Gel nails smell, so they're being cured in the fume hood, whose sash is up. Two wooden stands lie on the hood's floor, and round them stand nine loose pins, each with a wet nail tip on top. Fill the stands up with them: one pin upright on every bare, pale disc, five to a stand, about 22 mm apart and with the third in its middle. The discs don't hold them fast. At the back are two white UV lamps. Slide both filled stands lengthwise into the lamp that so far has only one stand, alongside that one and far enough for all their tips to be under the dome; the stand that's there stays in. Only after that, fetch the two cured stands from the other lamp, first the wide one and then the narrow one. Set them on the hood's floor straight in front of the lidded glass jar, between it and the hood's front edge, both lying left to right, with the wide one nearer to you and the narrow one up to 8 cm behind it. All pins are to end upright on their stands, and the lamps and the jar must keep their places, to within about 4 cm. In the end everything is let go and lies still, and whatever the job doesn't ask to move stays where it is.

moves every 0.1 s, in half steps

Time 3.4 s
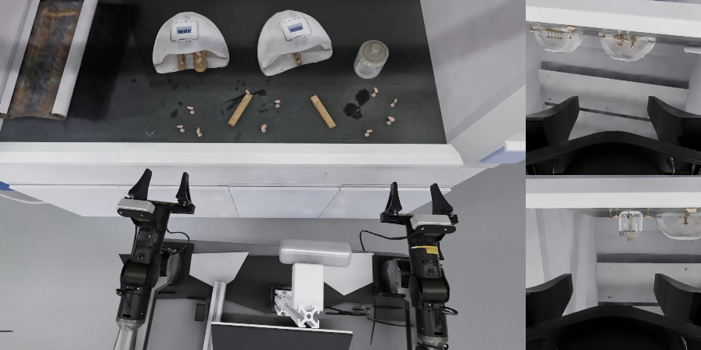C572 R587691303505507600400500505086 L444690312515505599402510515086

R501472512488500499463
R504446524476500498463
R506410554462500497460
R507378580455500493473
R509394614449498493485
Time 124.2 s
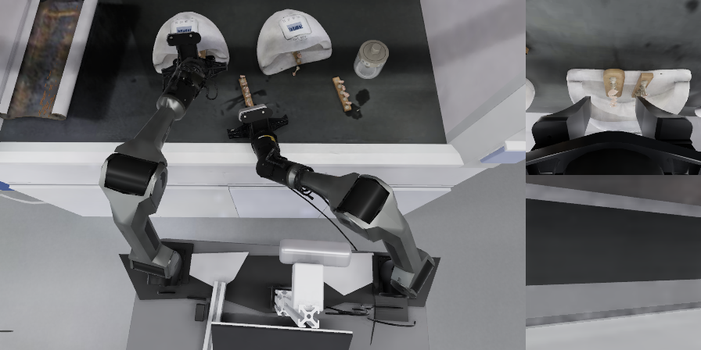C572 R491713367476536590403500475018 L455699394493569572401500490055

hold
R502502500500500498514
R502502500500500498512
R504478496498500500508
R503454492
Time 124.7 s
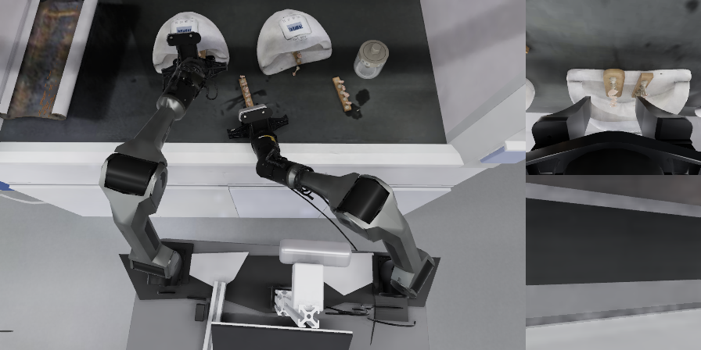C572 R492712367477535591403500475029 L455699394493569572401500490055

R505428488
R505414486
R520400501497484514500
R535390516496468526500
R579400513484462527500
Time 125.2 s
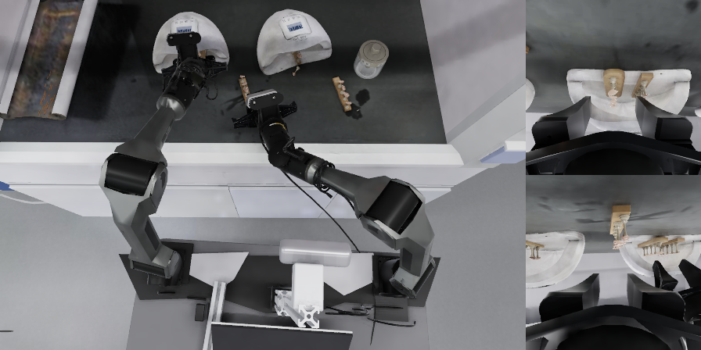C572 R496693367467534588406492468029 L455699394493569572401500490055

R614420502473462518500
R639460475462474502500 L504492474500500500479
R628488462462482499500 L509484447500500500479
R598510461466492494500 L509488453500500500489
R603526457461504491500 L546476463502514498486
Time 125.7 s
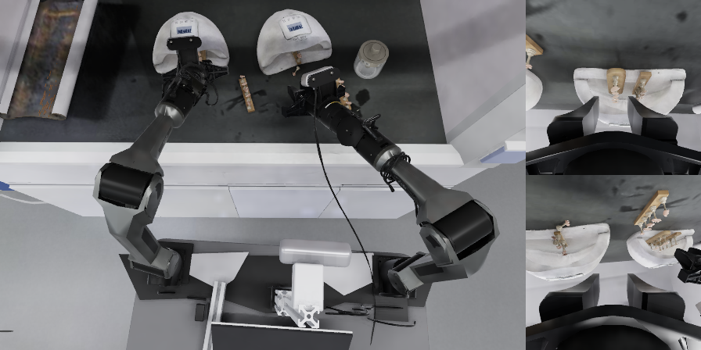C572 R521684363454548575411484456029 L457695388494568573400501491032

R625536452459512485500 L580466469502528496486
R651544444457522481500 L621460482506544494493
R656544440457530481500 L644460501510552493500
R654544434459536483500 L657468516517554491500
R654544432459540483500 L666480521523554488500
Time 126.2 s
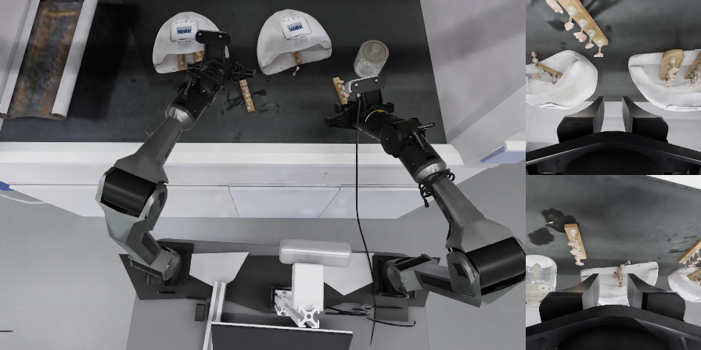C572 R552688351476571566404491475029 L482687386519564574402504521022

R646544428461542483500 L665510517529552488500
R640544429463542482500 L663528515533548486500
R606540441469534488500 L653548514539540485500
R577538455474526494500 L641568509541534487500
R538534473480514499500 L607564515535522488500
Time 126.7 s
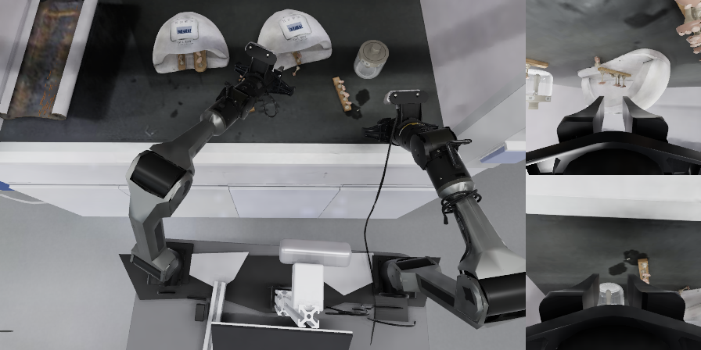C572 R575690341498581559400500497029 L510696388544549575413502550022

R515532485484508501500 L582550521529514488500
R501530492486506503500 L554528533519506489500
R499528492486504505500 L541514541513502489500
R497530492486504505500 L533504544511498487500
R495530492486502505500 L531502542509498487500
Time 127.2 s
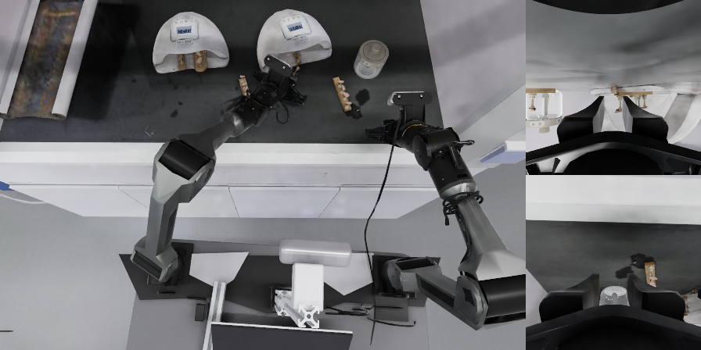C572 R578691339501582557400501500029 L522711393550542575417498556022

R496526494488502505500 L522492529509498489500
R498522496490502503500 L513480519509498489500
R498514498494500502500 L509468511509498489500
R500508500 L507468510509498489500
L507468508509498489500
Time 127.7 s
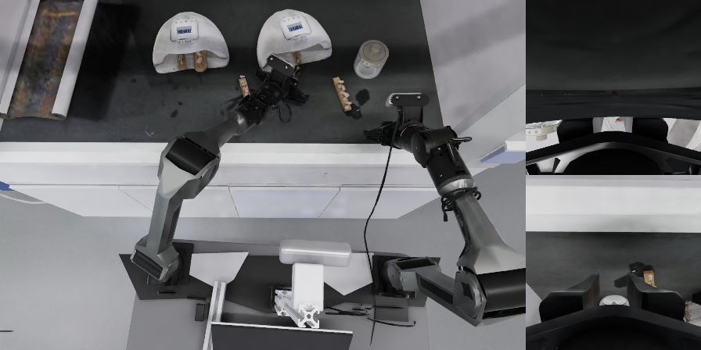C572 R577694339500585553400499500029 L524713395550542576417498556022

L507468508509498489500
L505472508507498491500
L502478506506500494500
L500486502
L500492500
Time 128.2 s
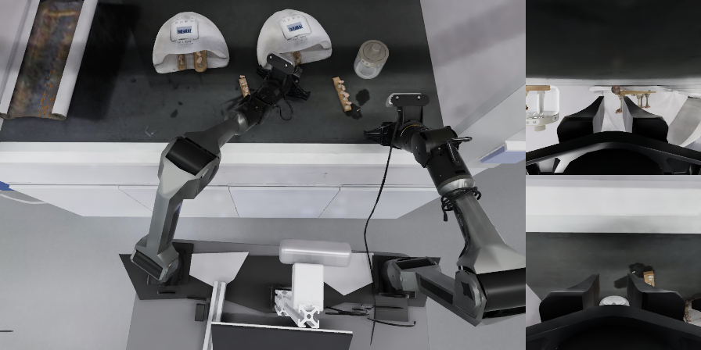C572 R577694339500585553400500500029 L524710396551537577417500555022

L498496500
L498496500
hold
hold
hold
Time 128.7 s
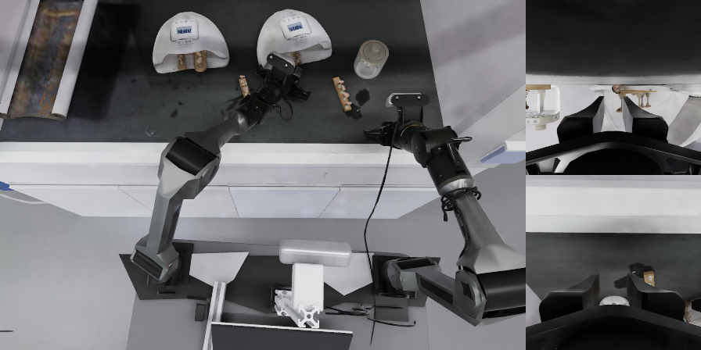C572 R577694339500585553400500500029 L525710396552537577417500556022

hold
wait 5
L502508504
L503514508
L505518510
L507522512
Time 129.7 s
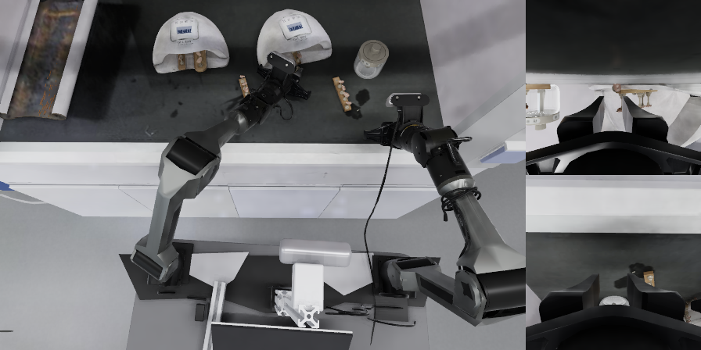C572 R577694339500585553400500500029 L525710396552537577417500556022

L507522510
L505520508
L504514506
L502508506
L502506506
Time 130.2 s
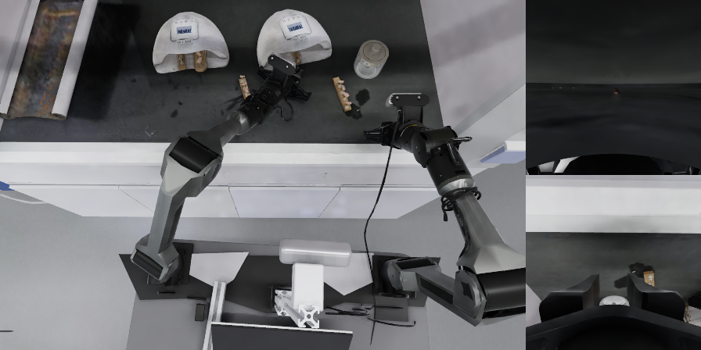C572 R577694339500585553400499500029 L525712397552537577417500556022

L502504504
L504506504
L504506504
L502504504
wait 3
L500500500500500500490
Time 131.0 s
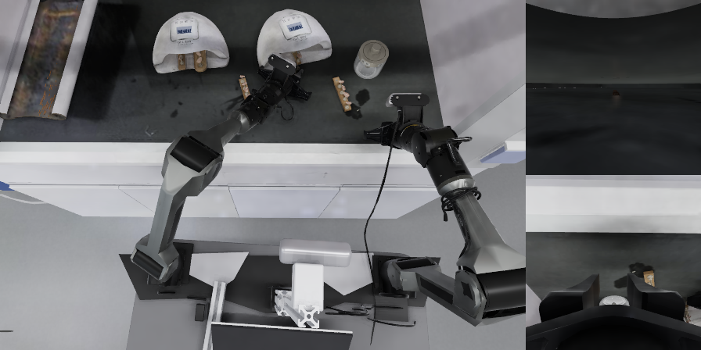C572 R577694339500585553400499500029 L526713398552537577417500556022

L500500500500500500490
L500500500500500500492
hold
L500500500500500500495
hold
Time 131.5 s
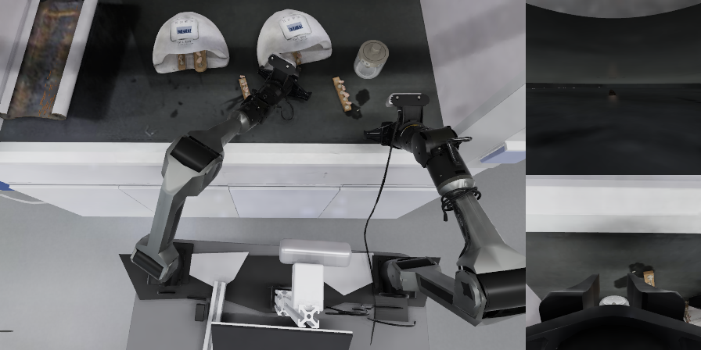C572 R577694339500585553400499500029 L526713398552537577417500556007

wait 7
L496484494
L493468490
L480440471
L467418454
L463442458479488489500
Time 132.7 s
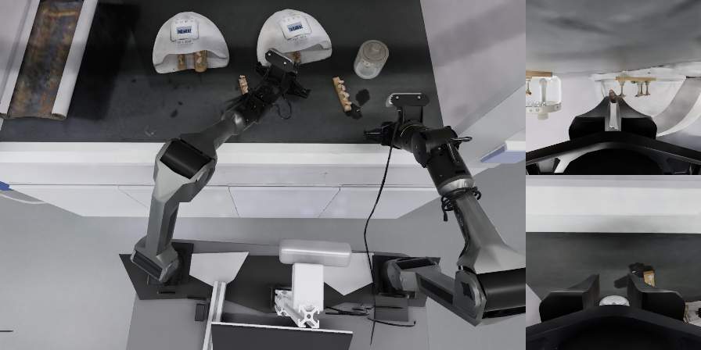C572 R577694339500585553400499500029 L524705395552535578417499556007

L464474472460478477500
L467498482444472468500
L469504484437470464500
L473490484439468462500
L477478481441466460500
